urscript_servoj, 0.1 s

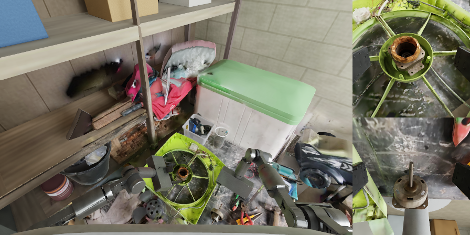R joints 135 -86 -90 -27 16 90 29, 439 -270 75, -28 25 -93, -58 -81 -5, 94. L joints -103 -93 143 -74 -16 38 26, 537 -1 174, 38 -62 -68, -92 -35 -19, 94. Torso joints 200. Base. Camera 58 2 1023, 74 0 -67, 0 -100 1
servoj([2.3515, -1.5008, -1.5625, -0.4754, 0.2813, 1.5675, 0.5006]) # right
rq_move(0) # right
servoj([-1.7953, -1.6207, 2.5024, -1.2944, -0.2834, 0.6592, 0.4501]) # left
rq_move(0) # left
set_torso([0.200])
set_base([0.000, 0.000, 0.0000])

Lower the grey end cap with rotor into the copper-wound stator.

servoj([2.3748, -1.5127, -1.5634, -0.4274, 0.2766, 1.6084, 0.5388]) # right
set_base([0.000, 0.000, -0.0003])
